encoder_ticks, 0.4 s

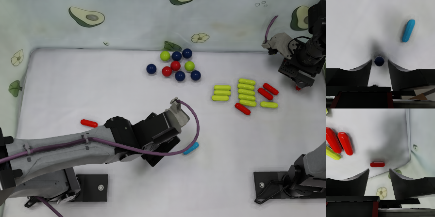R joints -7 105 71 -52 1 -67, 320 -384 42, 6 -2 -100, 86 -50 6, 66. L joints -67 78 38 -27 -7 -16, 111 79 29, 26 -31 -91, -76 -65 1, 52. Camera -52 54 819, 33 -1 -94, -1 -100 0
1972,3244,2856,1453,2056,1289,66,1291,2934,2480,1743,1971,1864,52

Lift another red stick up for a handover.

1971,3281,2829,1492,2054,1289,62,1292,2883,2543,1660,1974,1865,52
